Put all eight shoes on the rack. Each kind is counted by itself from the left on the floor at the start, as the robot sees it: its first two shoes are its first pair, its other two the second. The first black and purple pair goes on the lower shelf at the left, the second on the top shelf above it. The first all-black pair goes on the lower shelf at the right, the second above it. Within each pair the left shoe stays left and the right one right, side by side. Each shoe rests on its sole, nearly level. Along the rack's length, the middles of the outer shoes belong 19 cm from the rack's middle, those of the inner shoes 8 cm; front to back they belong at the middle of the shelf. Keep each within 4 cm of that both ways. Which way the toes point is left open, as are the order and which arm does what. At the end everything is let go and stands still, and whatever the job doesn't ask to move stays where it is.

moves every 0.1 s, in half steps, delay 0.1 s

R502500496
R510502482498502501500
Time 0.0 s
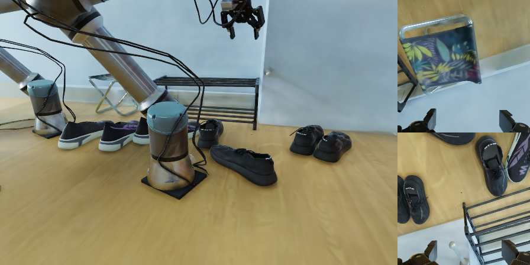C523 R542509478528587540418499558087 L362510607527588538420499560088

R521504463496504500500
R532506436494508502500
R544506410492512503500
R550506382491514504500
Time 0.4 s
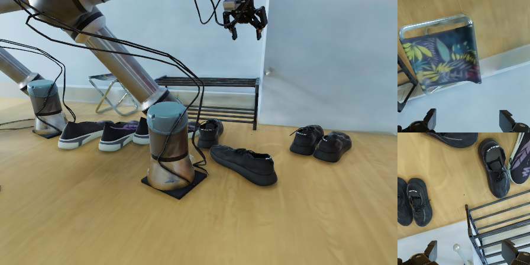C523 R544510474528588538419500559087 L362510607527588538420499560088

R551508358489518505500
R548508338490520507500
R539510322490522507500
R527508311491522508500
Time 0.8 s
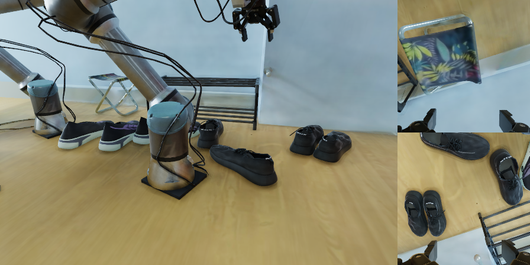C523 R550511458529590532424501565087 L362510607527588538420499560088

R514508305494524509500
R500506305497524509500
R484504310498524508500
R471502319502526506500
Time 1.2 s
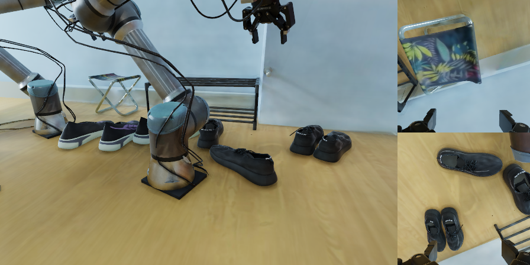C523 R553512434528592527430500572087 L362510607527588538420499560088

R459500331503526505500
R452498345505526504500
R447496360507524500500
R445494378509522499500
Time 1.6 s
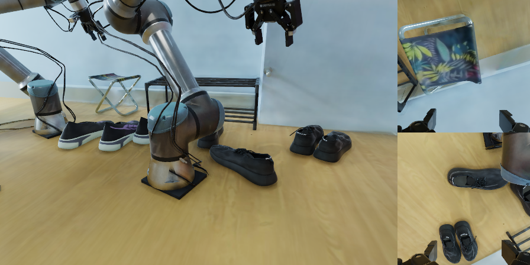C523 R549513413528593525438498579087 L362510607527588538420499560088

R446492394508522497500
R450490411507520496500
R455490427506518494500
R462490441505516492500
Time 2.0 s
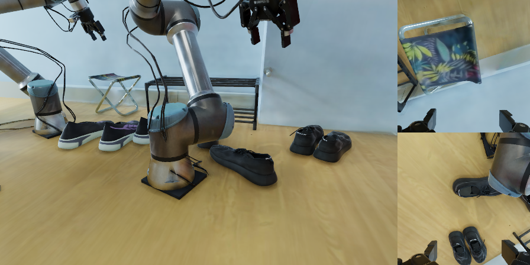C523 R542512400531592525446495584087 L362510607527588538420499560088

R469492456503512493500
R478494469502510496500
R485494481502506496500
R491496489
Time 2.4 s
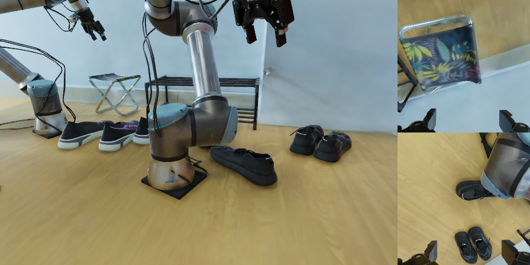C523 R538512394534591525450495587087 L362510607527588538420499560088

R496496493
R498498497
hold
R500496488500502500500
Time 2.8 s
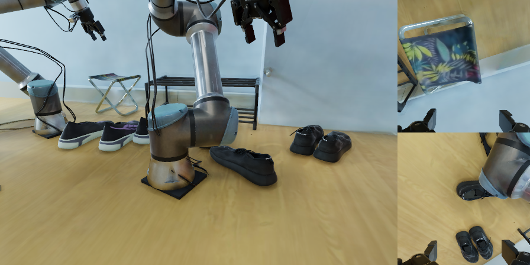C523 R537511393535590525451495587087 L362510607527588538420499560088

R494494458499508498500
R483490411499516498500
R462488358500526496500
R435486308498536494500
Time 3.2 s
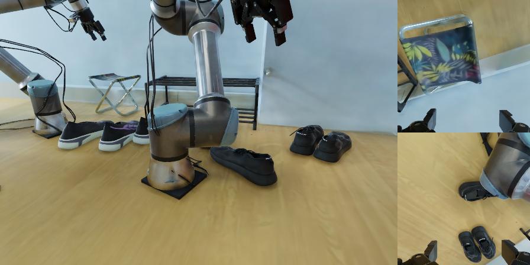C523 R537511388537590524454495589087 L362510607527588538420499560088

R401486274498542494500
R412488316498534494500
R381490310498538494500
R355494313498540494500
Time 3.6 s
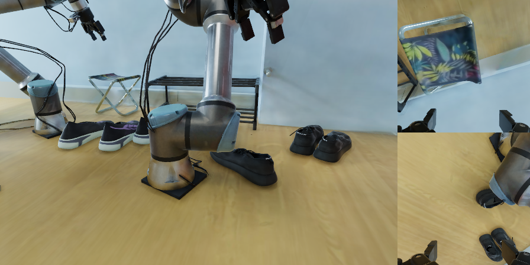C523 R528509365542589517468497595087 L362510607527588538420499560088

R326496313496542493500
R353498354497534495500
R348502372497532495500
R358502399497528495500
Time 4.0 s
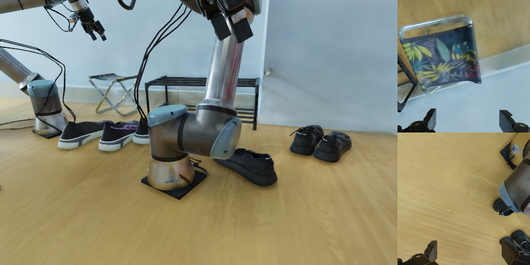C523 R511508344547588509483498599087 L362510607527588538420499560088

R381504422498522497500
R416502447498516497500
R446502468499510498500
R472502482
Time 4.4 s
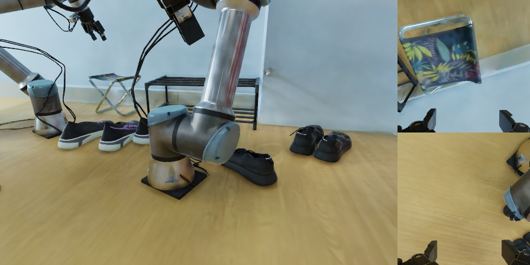C523 R496509334549587504493500600087 L362510607527588538420499560088

R487500492
R494500494
hold
hold
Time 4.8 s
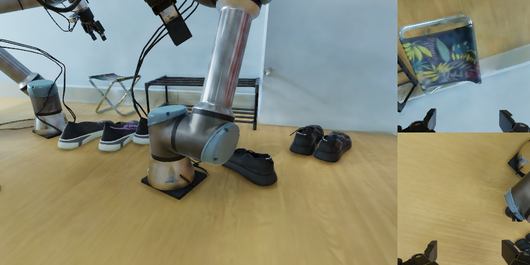C523 R494509332549587503495500600087 L362510607527588538420499560088

hold
hold
L504502500
L517508501498498501500
L539518501498496504500
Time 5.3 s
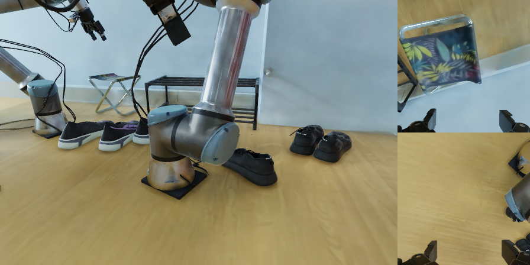C523 R493509332549587503495500600087 L363510607527588538420499560088

L565530501495494508500
L594544498494492509500
L622556493495492510500
L648568482497490514500
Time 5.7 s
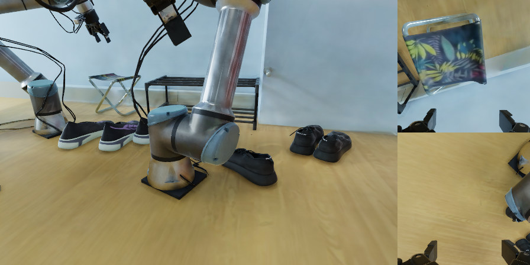C523 R494509332549587503495500600087 L369514607524589537419498558088

L675578468500488514500
L696590449504488517500
L715598427508486516500
L728606400514488515500
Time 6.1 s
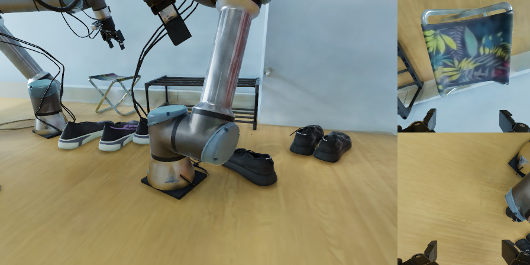C523 R494509332549587503495500600087 L389523604517591537416493554088

L679582415512490511500
L682586391517492508500
L685590366522494505500
L698602331529496500500
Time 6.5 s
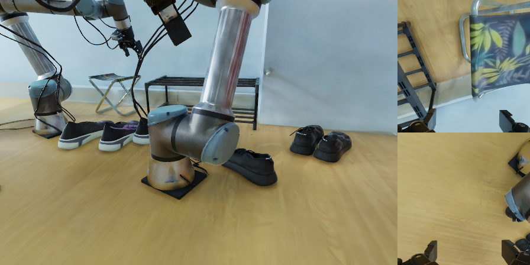C523 R494509332549587503495500600087 L413534593510590543415486550088

L658582357525498498500
L659588330527500494500
L654592304531502489500
L620574339525502491500
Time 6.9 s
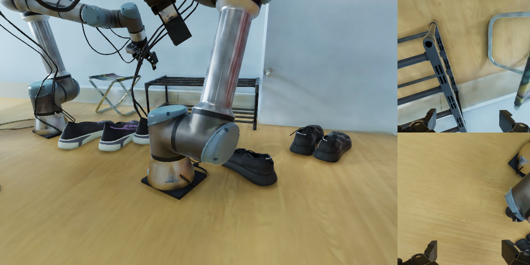C523 R494509332549587503495500600087 L434545574509585552414481547088

L621582307528506484500
L613588281531508478500
L587570322524508482500
L583576294525512476500
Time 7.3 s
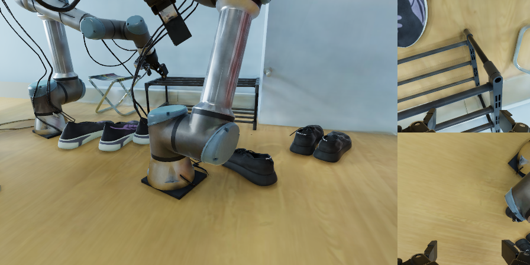C523 R494509332549587503495500600087 L449556552515577562414480546088

L573580274526514471500
L555564317521512477500
L548568295520516473500
L535570286518518469500
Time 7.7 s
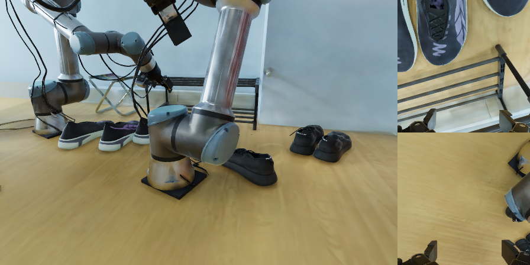C523 R494509332549587503495500600087 L458565528525568568414483549088

L527574273518522465500
L515576269517524463500
L504570283512524464500
L496562310510522467500
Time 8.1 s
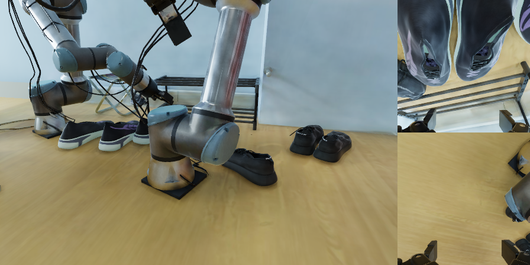C523 R494509332549587503495500600087 L462573502540559571417491554088

L491550343506518472500
L491536387504514481500
L493522426501510487500
L496512457500506493500
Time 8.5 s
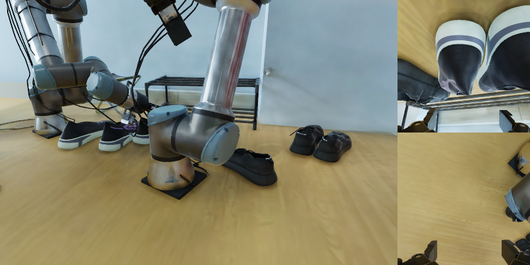C523 R494509332549587503495500600087 L461580482552551569421498561088

L498506478
L500504488
L500502496
hold
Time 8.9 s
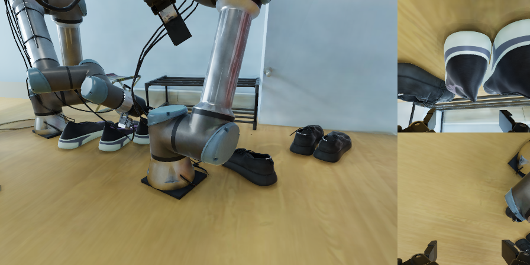C523 R494509332549587503495500600087 L460581478554550568422500562088

hold
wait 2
L504506502493500507500
L506512506484500515500
L510524508473502525500
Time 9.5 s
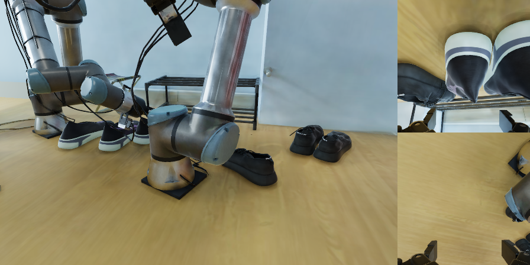C523 R494509332549587503495500600087 L461581478554551567422500562088

L514532510465502530500
L513538508464502528500
L513542508467502526500
L512542507474502519500
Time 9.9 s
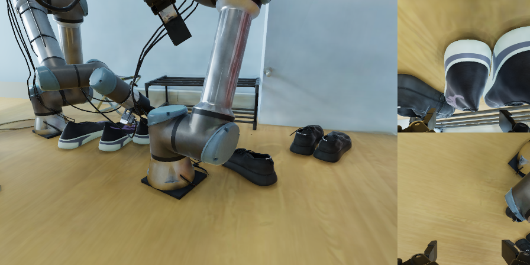C523 R494509332549587503495500600087 L462586479547566559422499563088

L510542508483502514500
L509544506488502508500
L508544505493500504500
L507542503
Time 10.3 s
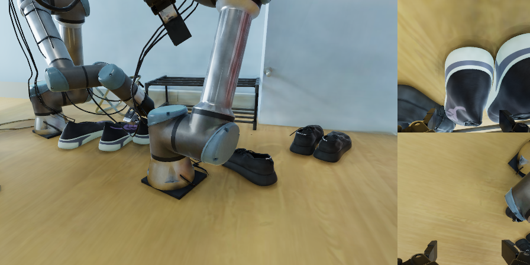C523 R494509332549587503495500600087 L463590480544572554423500563088

L507540503
L505536504
L504530502
L506522498
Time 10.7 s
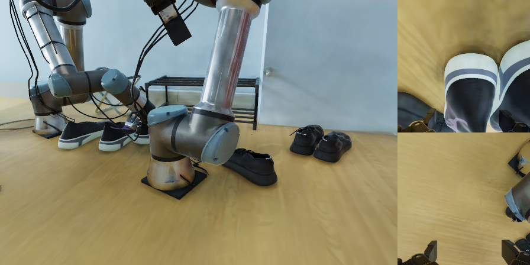C523 R494509332549587503495500600087 L464595480543573553423500563088

L511514495
L513508491
L517504489500498500500
L517502489
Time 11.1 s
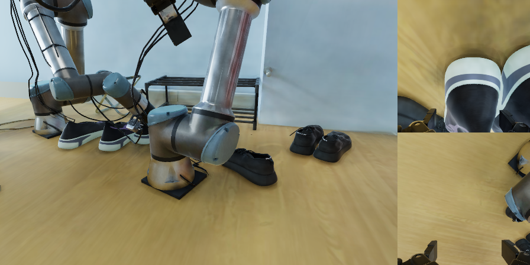C523 R494509332549587503495500600087 L465597480543573553422500563088

L515500490500494500500
L513500491500492500500
L513498491500492500500
L512498492500492500500
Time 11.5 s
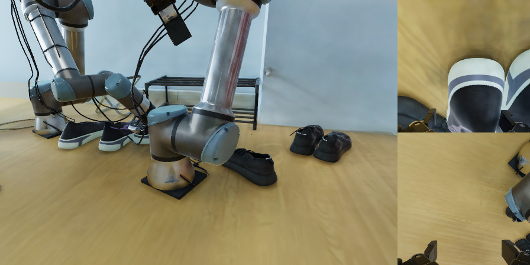C523 R494509332549587503495500600087 L466597478542573554421500561088

L512498492500492500500
L510498493500492500500
L510498493500492500500
L508498495500492500500
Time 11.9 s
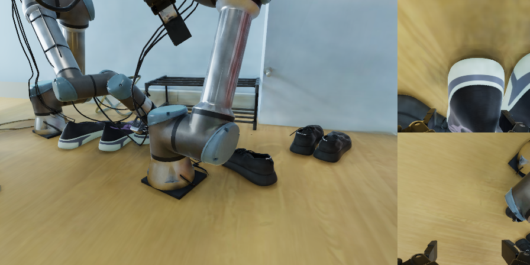C523 R494509332549587503495500600087 L467597478541573556419500559088

L508500495500492500500
L509500496498494501500
L509500496498494501500
L509498496498494501500
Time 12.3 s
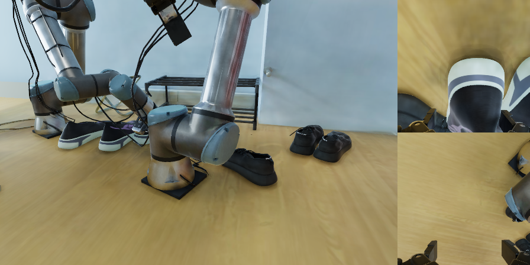C523 R494509332549587503495500600087 L468597477539572557418499557088

L508498495500494500500
L508498495500494500500
L508498495500494500500
L507498496500494500500
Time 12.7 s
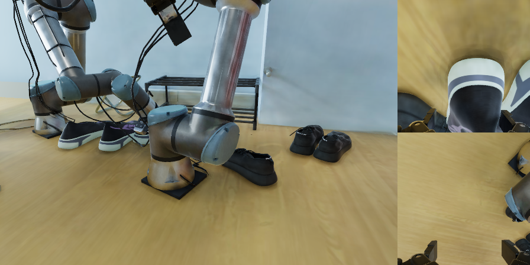C523 R494509332549587503495500600087 L469597477537573558416499555088

L505498497
L503500498
hold
hold
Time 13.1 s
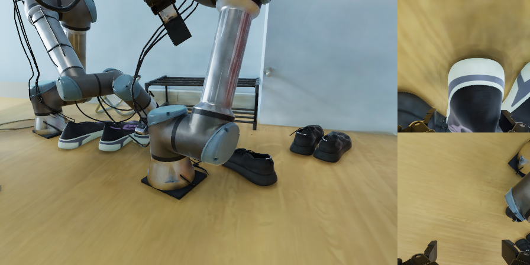C523 R494509332549587503495500600087 L470597476536572559415499553088

hold
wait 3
L495498503509500492500
L489498509521500484500
L488500510532500477500
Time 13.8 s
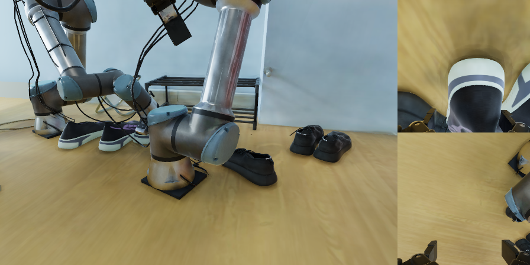C523 R494509332549587503495500600087 L470597476536572559415500553088

L484502513544500472500
L487504509549500468500
L490506507552502466500
L495516508546502472500
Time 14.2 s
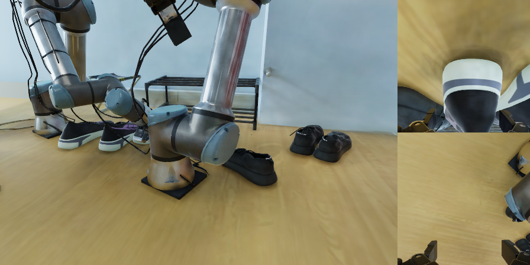C523 R494509332549587503495500600087 L468598478543557570415500552088

L504522509539502475500
L511524517527502483500
L516524525517502489500
L517518527510502493500
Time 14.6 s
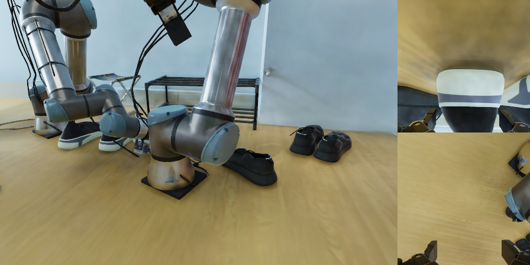C523 R494509332549587503495500600087 L468600479548540578415501552088

L520512530
L516508528
L514504525
L508502516
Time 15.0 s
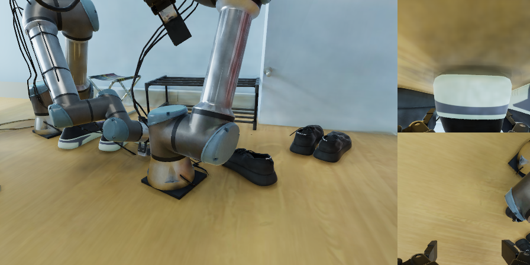C523 R494509332549587503495500600087 L471601482550537579415501553088

L505502511
L503502508501500502460
L500502504501500502460
L500502504501500502460
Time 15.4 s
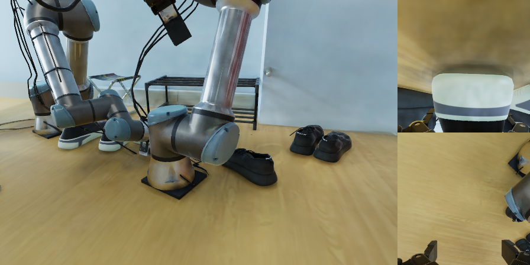C523 R494509332549587503495500600087 L472602484550537579415501553088

hold
L499500503500500500460
L499500503500500500460
L499500503500500500460
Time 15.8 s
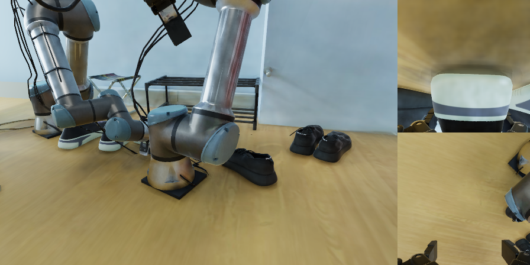C523 R494509332549587503495500600087 L472602484550537579415501553085

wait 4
L498488501
L498476501
L498468501
L497458499502500499490
L495454496503500498490
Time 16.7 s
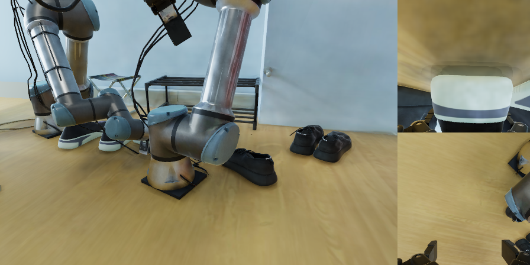C523 R494509332549587503495500600087 L471600484549537579415500553085

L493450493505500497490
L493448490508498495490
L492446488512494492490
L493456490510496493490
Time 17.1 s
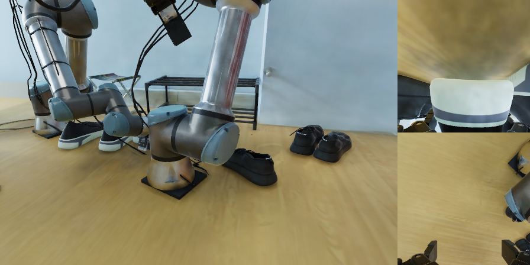C523 R494509332549587503495500600087 L471595484549534580415500552085

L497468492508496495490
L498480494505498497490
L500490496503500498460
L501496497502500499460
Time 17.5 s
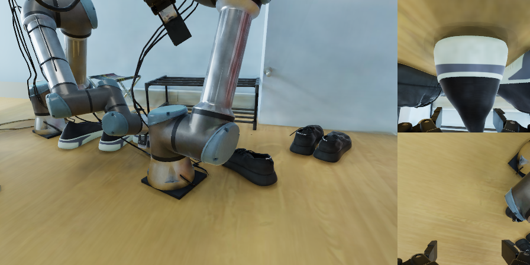C523 R494509332549587503495500600087 L470591483548530582414500551071

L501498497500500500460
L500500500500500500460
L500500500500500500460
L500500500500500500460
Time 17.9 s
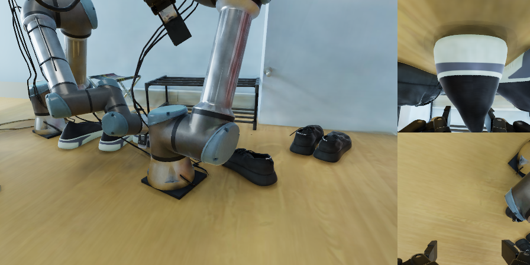C523 R494509332549587503495500600087 L470590483548530582414500551046

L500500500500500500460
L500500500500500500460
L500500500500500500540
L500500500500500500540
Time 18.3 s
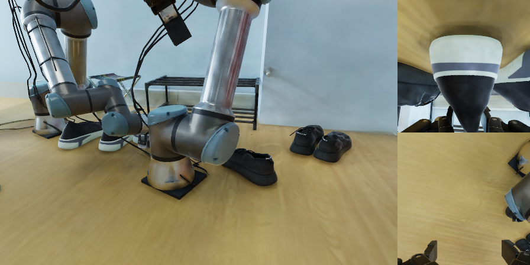C523 R494509332549587503495500600087 L470590483548530582414500551041

L500500500500500500540
L500500500500500500540
L500500500500500500540
L500500500500500500530
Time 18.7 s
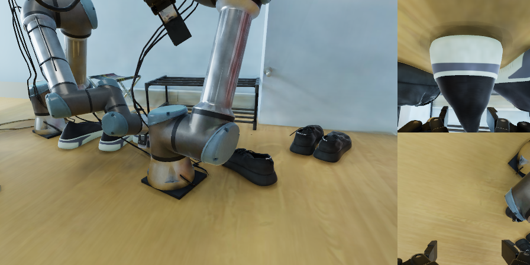C523 R494509332549587503495500600087 L470590483548530582414500551065

L500500500500500500515
L500500500500500500507
L500500500500500500506
hold
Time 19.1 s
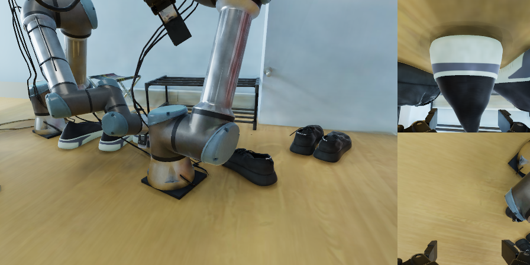C523 R494509332549587503495500600087 L470590483548530582414500551086

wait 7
L501506494498498501500
L501510487495496503500
L498520482492494503500
L497530481491494504500
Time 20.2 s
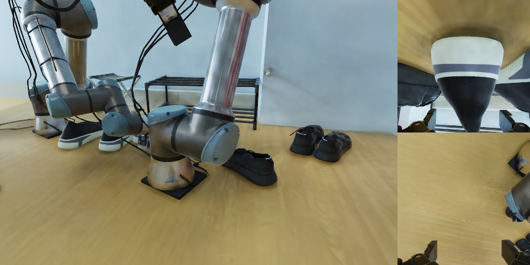C523 R494509332549587503495500600087 L470591482548530582413500550087

L496526483492496503500
L495530484495498503500
L493530485495498503500
L493532485
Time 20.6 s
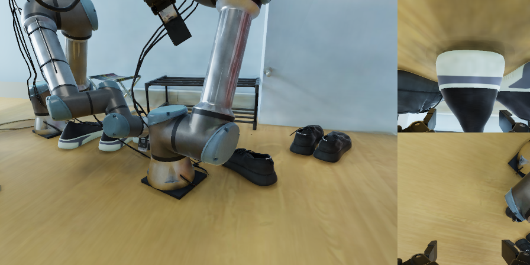C523 R494509332549587503495500600087 L470594480546534582413500548087

L493530485495500503500
L495530492
L499528498
L500526504
